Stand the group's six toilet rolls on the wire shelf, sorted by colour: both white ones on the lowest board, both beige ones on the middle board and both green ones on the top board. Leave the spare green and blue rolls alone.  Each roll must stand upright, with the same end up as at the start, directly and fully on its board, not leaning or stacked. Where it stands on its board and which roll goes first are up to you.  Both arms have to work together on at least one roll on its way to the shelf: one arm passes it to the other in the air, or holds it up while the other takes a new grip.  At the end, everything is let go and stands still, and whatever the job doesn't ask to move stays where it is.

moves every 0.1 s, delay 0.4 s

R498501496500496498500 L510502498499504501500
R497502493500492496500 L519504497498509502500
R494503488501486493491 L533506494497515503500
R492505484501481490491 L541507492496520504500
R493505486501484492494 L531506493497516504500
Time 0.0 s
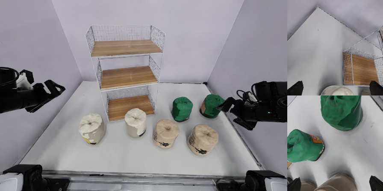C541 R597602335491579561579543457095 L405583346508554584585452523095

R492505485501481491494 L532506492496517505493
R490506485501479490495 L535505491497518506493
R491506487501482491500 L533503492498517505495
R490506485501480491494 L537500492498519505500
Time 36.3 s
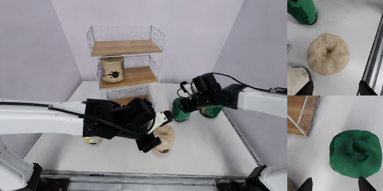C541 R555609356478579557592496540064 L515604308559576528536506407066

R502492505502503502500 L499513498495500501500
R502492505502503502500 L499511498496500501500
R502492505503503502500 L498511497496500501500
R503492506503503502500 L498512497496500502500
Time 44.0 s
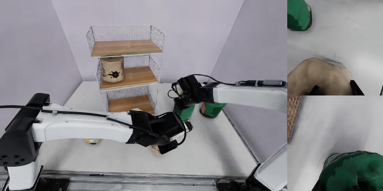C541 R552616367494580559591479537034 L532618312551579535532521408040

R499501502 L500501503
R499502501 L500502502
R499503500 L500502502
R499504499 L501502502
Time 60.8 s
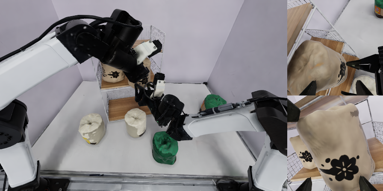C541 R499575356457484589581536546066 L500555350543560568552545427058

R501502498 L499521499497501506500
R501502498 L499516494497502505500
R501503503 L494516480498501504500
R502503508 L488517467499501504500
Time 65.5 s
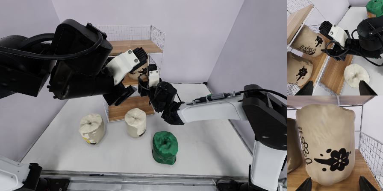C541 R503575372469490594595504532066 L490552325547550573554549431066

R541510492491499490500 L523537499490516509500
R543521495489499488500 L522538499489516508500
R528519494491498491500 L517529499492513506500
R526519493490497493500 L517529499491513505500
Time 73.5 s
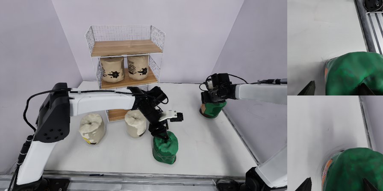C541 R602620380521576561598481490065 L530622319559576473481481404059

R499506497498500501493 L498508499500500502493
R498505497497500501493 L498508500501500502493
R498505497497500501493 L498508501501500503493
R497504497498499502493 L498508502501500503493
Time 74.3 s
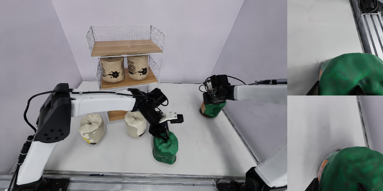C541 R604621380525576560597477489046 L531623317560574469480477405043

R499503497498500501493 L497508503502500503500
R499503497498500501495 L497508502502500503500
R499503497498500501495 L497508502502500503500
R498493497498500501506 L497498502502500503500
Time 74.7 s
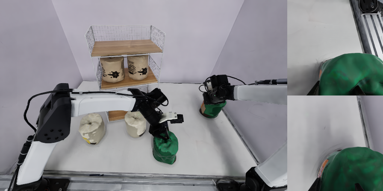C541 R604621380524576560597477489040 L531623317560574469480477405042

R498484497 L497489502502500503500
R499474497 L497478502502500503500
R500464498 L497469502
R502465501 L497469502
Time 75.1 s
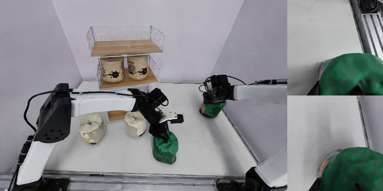C541 R604621380524576560597478489040 L531623317560574469480477405042

R503466505505501499500 L497470502
R503467509508501498500 L498473502502500497500
R504466511510502498500 L500475503502500496500
R504466511510502498500 L501474504503501496500
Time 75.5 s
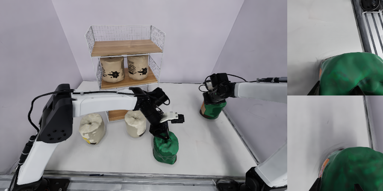C541 R602621377521581554598479493039 L530622317557577470481476405041

R504466512510502498500 L501475504503501496506
R504467512511502498500 L502475504503500495500
R504470511510502498500 L502479504503500495500
R504479508508502498500 L500483502502500496500
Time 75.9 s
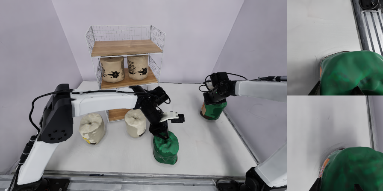C541 R602621376521583551598480494039 L530622316555578469482475405039

R503489507505501498500 L500484502502500496500
R502498505503501499500 L501485501502500497500
R501501503 L501488501
R500502503 L501494500
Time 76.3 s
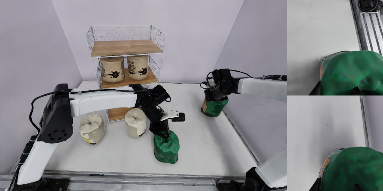C541 R602614377521580556598480492039 L530620317555578469482476405038

R500503501
R499504500
R499505499
R500505498
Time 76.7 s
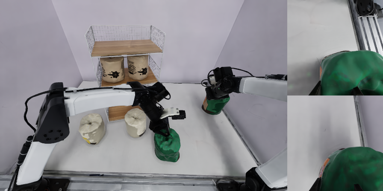C541 R603612379523578559597479490039 L530615317557576471481478404038

R500506498
R500506498 L500502500
R500505498 L500502500
R500506498 L499503500
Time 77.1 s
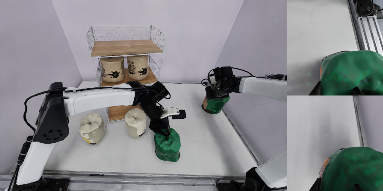C541 R603611379523577560597479490038 L530615317558576471481478404038

R500506498 L499503501
R500505498 L500502501
R500505498 L500503500
R499503499 L500502499
R499503499 L500502500
R500502500 L500502500
R500502500 L500502500
L500502500
L500502500
L500502500
L500502500
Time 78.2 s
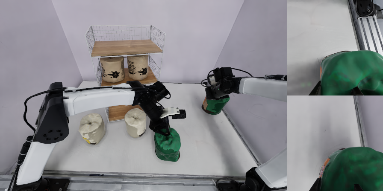C541 R603612379523577559597479490038 L530615317558576471481478404038

R488499490499497500500 L494490502501497500500
R477499481498494499500 L487477504502493501500
R468499471497491499500 L481465506504490501500
R461492467498489499500 L476454506504487500500
R462485465500489499500 L474448506505486499500
R475485473501493499500 L478462506503488499500
R476490471499493498500 L478469507503487500500
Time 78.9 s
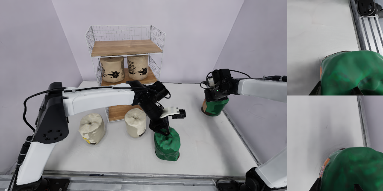C541 R601615377522579557597478493038 L530614318557577473482479404038

R476494470498492498500 L477475508502486501500
R470496464498490497500 L474473509502484501500
R476494469498492498500 L478474509502486500500
R477492469499492498500 L477467509503486498500
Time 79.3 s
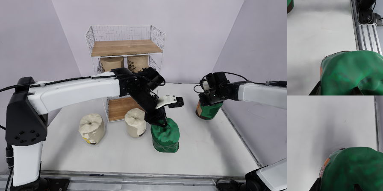C541 R589614369515579559597478505038 L525599318562576482490486402038

R477492469500491498500 L477465510504485497500
R472495464499489498500 L475464510504484497500
R477495468499490498500 L478471509503486497500
R478495470500491499500 L478470510503485496500
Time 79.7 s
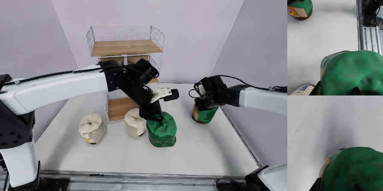C541 R579613361509580559596477517038 L519590320564576492501489401038

R478496469500490499500 L477470511503484495500
R473497464499488499500 L476468512504483495500
R478495470499490499500 L479473511503485496500
R479495470500490499500 L479469511504485494500
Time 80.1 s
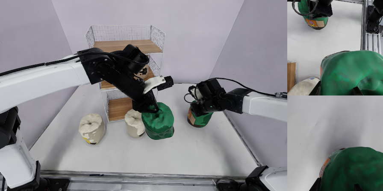C541 R570612353501580560593477529038 L514578322568574503511493401038

R479497469500489499500 L480468512504484493500
R475498463500487499500 L478463514504483491500
R481497470500489500500 L481467512504485492500
R481496471500490500500 L481465513504485491500
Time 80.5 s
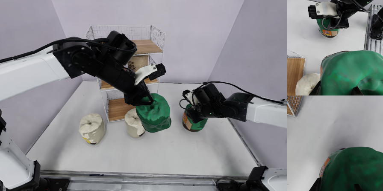C541 R560612345493580559589478541038 L508569323570570513522496403038

R480497470500489500500 L481463513505485490500
R473497464499486500500 L480459514505484488500
R479498470499489500500 L483461513505485489500
R481497471500489500500 L482457513505485487500
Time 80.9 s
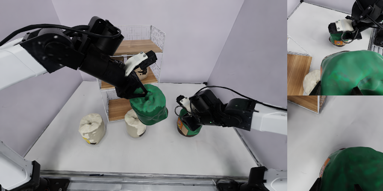C541 R552611336484580558582478553038 L502560324572566523533498406038

R480497470500489501500 L482456514506485486500
R474497464500486501500 L481455514505484485500
R480497470500489501500 L484460514505486487500
R480498472500489501500 L484456514506485485500
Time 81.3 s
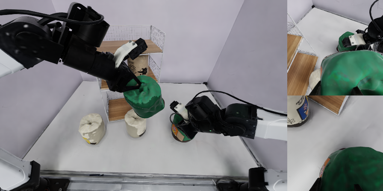C541 R543611327475580555574479564038 L497553326573561532542498409038

R478499471500489501500 L484455515506485484500
R472500466500487501500 L481453516506484483500
R476500473500490501500 L485456515506486484500
R477505477500492500500 L483450516507484482500
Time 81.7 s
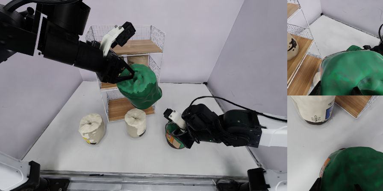C541 R535611318467580551564480574038 L492544327574554541551496414038

R477506479500493499500 L481446517507483480500
R478505480501493500500 L482448517507484480500
R482506486501495500500 L480443520507482477500
R488504495502498502500 L478440522507480476500
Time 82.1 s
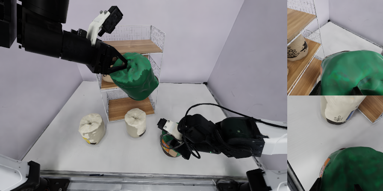C541 R528613309462581545554480582038 L487536328573548549558494419038

R492502500502500503500 L482447520507483478500
R495507500502501502500 L483447525507481477500
R497512500 L484450530506479476500
R498510500 L488457527505482479500
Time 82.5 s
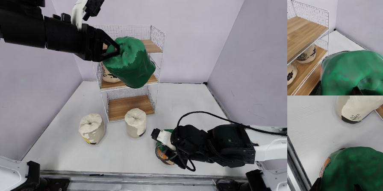C541 R523617303461583541547479586038 L482527331572538559566489426038

R498505500 L493466522505487483500
R498499500502501502514 L499479517504491488506
R499498499502501501509 L502487514503494492500
R500499499502501500511 L503488513502494493500
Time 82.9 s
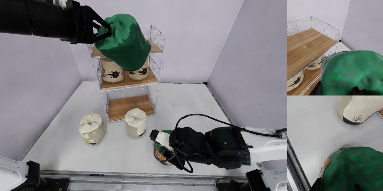C541 R522620303460582541547480586038 L477516335567526569574481435037

R500498499 L504489513502495493500
R501498499501500500507 L504489511503496493500
R502498500 L502489508503497494500
R507488494 L500489503503498495500
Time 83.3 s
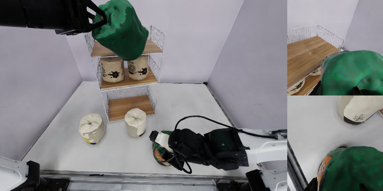C541 R522621303460581542547479586049 L475512337565520573576477439037

R512477488 L500494501502499497500
R518466483
R521459481 L501502499
R530461490495501499500 L500504498
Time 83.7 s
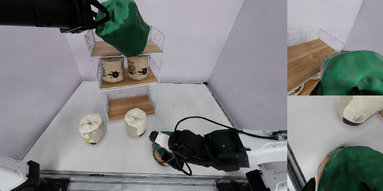C541 R522621303460581543548478585056 L476510340563516576577474442037

R540468498491502498500 L499502497
R541480502490502496500 L499502497
R543487506488504496500 L498499497
R543491507487504496500 L498499497
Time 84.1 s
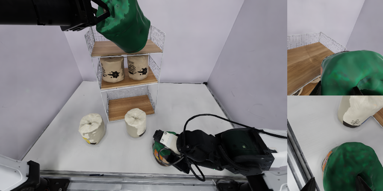C541 R524611298456578543547479586056 L477509341562514577577473443037

R546493510486504496500 L498499497
R536494504489502497500 L499499497
R534492502490502499506 L499500498
R535493501491503500506
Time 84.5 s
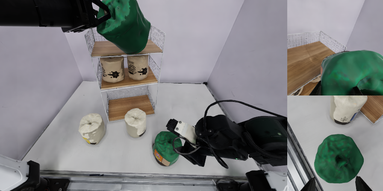C541 R534602301456580542553485583056 L477509341562514577577473443037

R541492507491506501500 L501502500
R533492504493504501500 L501502500
R532492501494504501500 L501502500
R532492501495505502500
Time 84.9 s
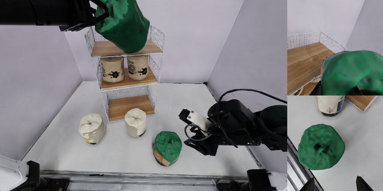C541 R545600306460583540562492578059 L476509340562514577577473443037

R537490504495508503500
R541488505498511504500
R540488503498511505500
R532490500499508504500
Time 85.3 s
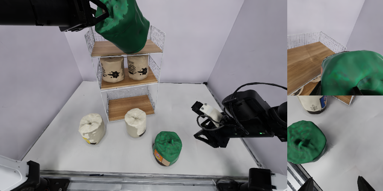C541 R556598311463583542571496571061 L476509340562514577577473443037

R532490501499510504505
R532490501500510503505
R525492500499508503500
R527490501501509503500
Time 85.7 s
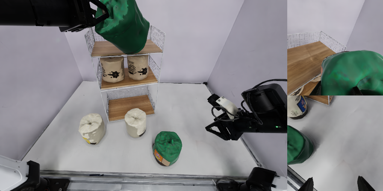C541 R570594316468580551583498555061 L476509340562514577577473443037

R523489500501507503500
R524488500502508503500
R514491498501504502500
R508492497500501502500
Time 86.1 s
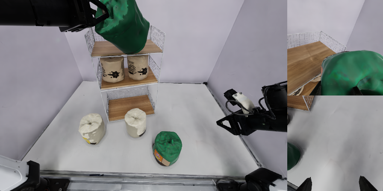C541 R582592319476577559592499539066 L476509340562514577577473443037

R506492497500500502500
R508492498500501502500
R508493498500501502500
R504494497500500502500
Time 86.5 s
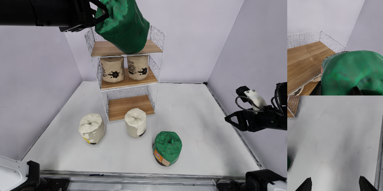C541 R591589321484575564596498526066 L476509340562514577577473443037

R503493497500499502500
R502493498500499503500
R503492498501499503500
R501493498501499503500
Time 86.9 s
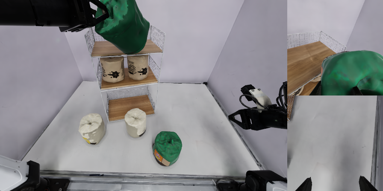C541 R594588322487574566598498521066 L476509340562514577577473443037

R498494498500497502500
R495494498500496502500
R494494497500496502500
R494495497500496502500
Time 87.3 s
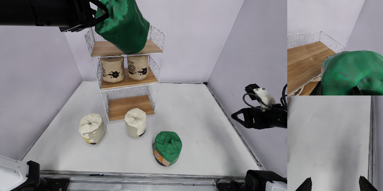C541 R598588322491574567599498516066 L476509340562514577577473443037

R494495497500496502500
R494495497500496502500
R495496497500496502500
R496499497499497502500
R498502498
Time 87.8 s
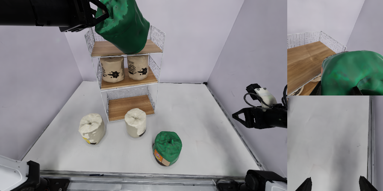C541 R598587322491573567599498515066 L476509340562514577577473443037

R498502498
hold
hold
hold
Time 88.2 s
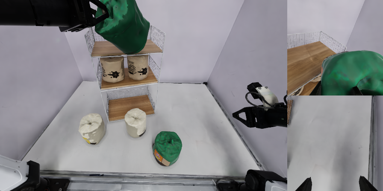C541 R597586322488573568598499518066 L476509340562514577577473443037

hold
hold
hold
L502499511
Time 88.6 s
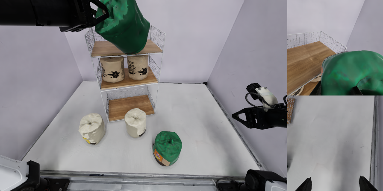C541 R597586321487573567598500519066 L476509340562514577577473443037

L503499522
L505499533
L506501537499500502500
L508500535
L508500533500503502500
L506503532500503502500
L504505532500503502500
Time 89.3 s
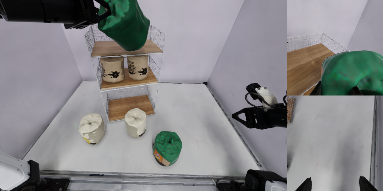C541 R597586321487573567598500519066 L477508348561514578578472444037

L505506532500503502500
L505507532500503502500
L505509531
L504512530500502501500
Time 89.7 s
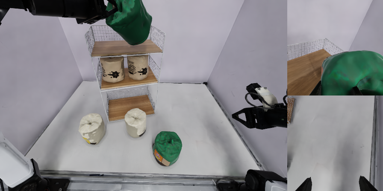C541 R597586321487573567598500519066 L479508360561514578578472444036

L503513522
L502511514
L503508509501502501500
L503509507
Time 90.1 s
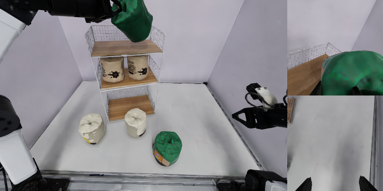C541 R597586321487573567598500519066 L480509371561514578578472444036

L500501503
L498499502
L496494499503500500514
L496492498503500500508
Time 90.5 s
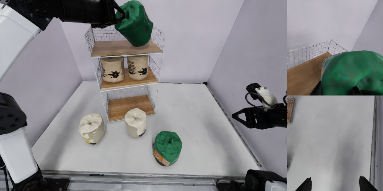C541 R597586321487573567598500519066 L482514376562517577577472443036

L496492499503500500511
L496492499
L499492503503499499500
L502493507503499499500
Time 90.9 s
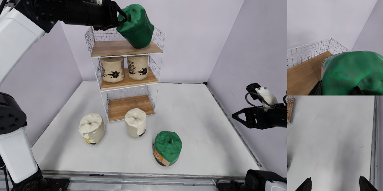C541 R597586321487573567598500519066 L482516377562518576577472443043

L506498512502499499500
L510508518501499500500
L512519522499499501500
L512521523499499502500
